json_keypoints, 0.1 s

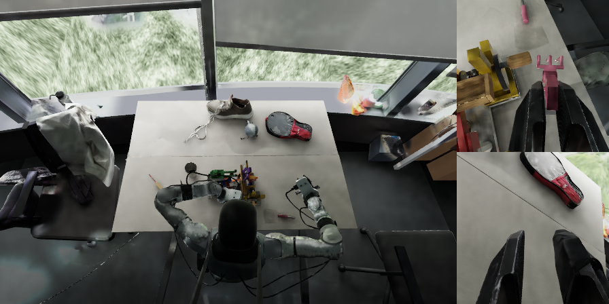R 313 -290 158, 89 17 -42, 38 -79 48, 23. L 177 -18 131, -18 -76 -63, -97 24 -1, 9. Camera -92 37 1154, 46 1 -89, 7 -100 2
{"right": {"points": [206.1, -311.0, 208.1, 304.7, -273.1, 147.2, 321.3, -307.3, 168.2]}, "left": {"points": [198.7, 72.9, 206.3, 163.3, -14.6, 130.7, 191.1, -21.4, 131.0]}}

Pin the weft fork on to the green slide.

{"right": {"points": [206.0, -310.9, 208.0, 304.8, -273.3, 147.4, 321.1, -307.2, 168.1]}, "left": {"points": [225.3, 75.9, 259.4, 201.3, -6.3, 174.8, 221.1, -9.0, 174.1]}}
